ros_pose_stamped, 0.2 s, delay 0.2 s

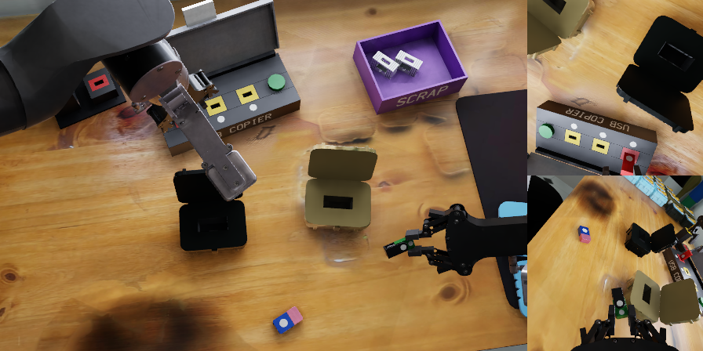R 303 -198 72, 7 92 -38, 81 17 57, 16. L 496 95 109, 24 -9 -97, -53 82 -21, 30. Camera 125 14 812, 36 -2 -93, -5 -100 0
right_pose: {position: {x: 0.3028, y: -0.1976, z: 0.0718}, orientation: {x: -0.395, y: -0.732, z: -0.508, w: 0.224}}
right_gripper: {position: 0.0156}
left_pose: {position: {x: 0.4964, y: 0.0954, z: 0.1086}, orientation: {x: -0.287, y: 0.949, z: -0.081, w: 0.102}}
left_gripper: {position: 0.0298}

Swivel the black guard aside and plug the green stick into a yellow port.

right_pose: {position: {x: 0.3311, y: -0.1597, z: 0.1002}, orientation: {x: -0.324, y: -0.757, z: -0.541, w: 0.173}}
right_gripper: {position: 0.0000}
left_pose: {position: {x: 0.4865, y: 0.0895, z: 0.1149}, orientation: {x: -0.338, y: 0.929, z: -0.138, w: 0.052}}
left_gripper: {position: 0.0304}
